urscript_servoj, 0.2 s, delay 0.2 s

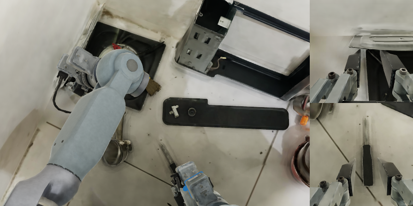R joints -72 59 -31 103 41 -29 39, 237 -15 66, 46 23 -86, 46 -89 0, 33. L joints 43 -81 2 -62 -74 -8 -76, 496 263 58, 23 50 -83, 91 -41 0, 27. Camera 107 50 1188, 27 -1 -96, -2 -100 0
servoj([-1.2514, 1.0371, -0.5359, 1.7997, 0.7159, -0.5086, 0.6792]) # right
rq_move(173) # right
servoj([0.7505, -1.4224, 0.0269, -1.0747, -1.2945, -0.1474, -1.3291]) # left
rq_move(186) # left

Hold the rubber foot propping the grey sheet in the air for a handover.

servoj([-1.2428, 1.0629, -0.5418, 1.7100, 0.7054, -0.4468, 0.6535]) # right
rq_move(168) # right
servoj([0.7316, -1.4241, 0.0230, -0.9887, -1.3050, -0.1550, -1.2614]) # left
rq_move(184) # left
